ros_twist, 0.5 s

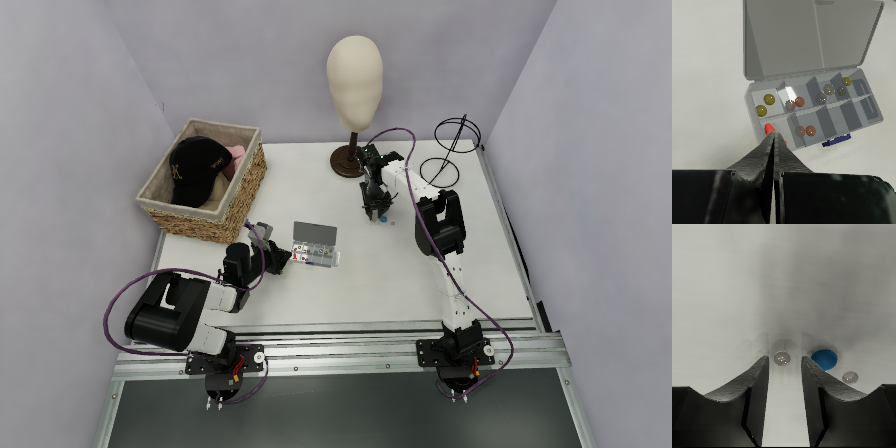R 435 -127 21, 17 2 -99, 14 -99 1, 26. L 289 149 40, 74 -59 -32, -48 -80 36, 0. Camera -170 16 945, 53 -1 -85, -3 -100 0

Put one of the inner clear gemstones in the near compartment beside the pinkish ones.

right_twist: {linear: {x: 0.000, y: 0.000, z: -0.001}, angular: {x: 0.00, y: 0.00, z: 0.00}}
right_gripper: {position: 0.026}
left_twist: {linear: {x: -0.001, y: 0.000, z: -0.001}, angular: {x: 0.00, y: 0.00, z: 0.00}}
left_gripper: {position: 0.000}
